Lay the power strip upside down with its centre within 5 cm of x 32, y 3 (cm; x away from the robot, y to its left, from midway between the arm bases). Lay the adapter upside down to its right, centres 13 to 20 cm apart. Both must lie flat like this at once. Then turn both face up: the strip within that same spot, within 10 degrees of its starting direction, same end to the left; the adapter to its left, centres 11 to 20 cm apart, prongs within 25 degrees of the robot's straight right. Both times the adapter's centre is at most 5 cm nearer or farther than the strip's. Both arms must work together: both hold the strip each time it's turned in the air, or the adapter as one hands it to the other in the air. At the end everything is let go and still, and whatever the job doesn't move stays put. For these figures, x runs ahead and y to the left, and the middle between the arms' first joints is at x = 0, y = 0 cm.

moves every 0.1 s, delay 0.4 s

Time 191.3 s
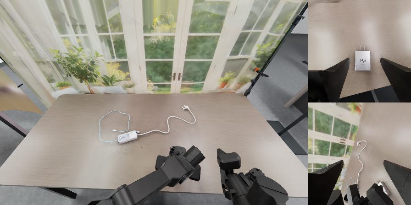C544 R566624299506540592530587461085 L529661304513591540597498474065

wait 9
L501504501
L500508503
L499507503
L499507502
L500507503500499500500
L500508503
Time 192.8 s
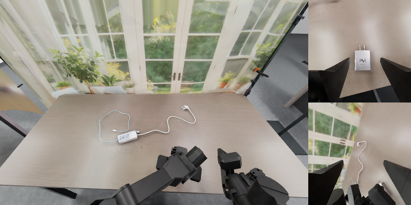C544 R567624299506540592530587461085 L529662304512591540596499473065

L500507504
L499508503
L500507503
L499506502
L499505502500499501500
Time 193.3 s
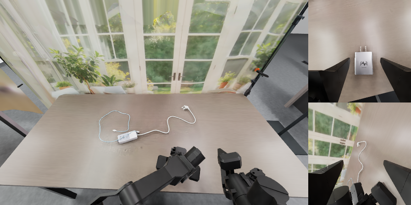C544 R567624299506540592530587461085 L529666305511591540596500474065

L499506501
L500505502
L500504502
L500505502
L500505502
